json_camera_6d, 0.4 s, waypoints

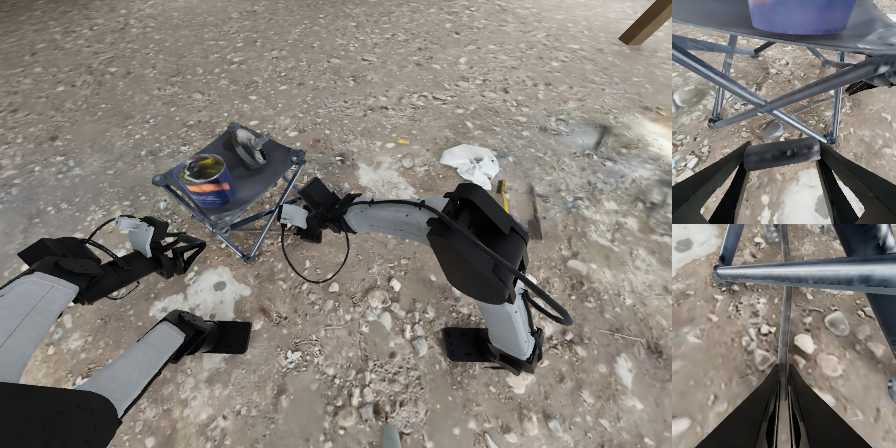R -123 23 602, -67 28 69, 2 -92 40, 11. L -374 45 491, 38 -38 84, 90 36 -25, 68. Camera 568, -2 -43 -90
{"right": {"position": [-0.123, 0.023, 0.602], "rotation": [-0.744, -0.279, -0.608, 0.021, -0.918, 0.396], "gripper": 0.011}, "left": {"position": [-0.374, 0.045, 0.491], "rotation": [0.205, -0.851, -0.483, 0.901, 0.357, -0.247], "gripper": 0.068}}

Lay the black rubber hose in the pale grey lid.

{"right": {"position": [-0.135, 0.028, 0.597], "rotation": [-0.658, -0.101, -0.746, -0.327, -0.855, 0.403], "gripper": 0.000}, "left": {"position": [-0.382, 0.040, 0.487], "rotation": [0.228, -0.845, -0.483, 0.907, 0.365, -0.211], "gripper": 0.027}}
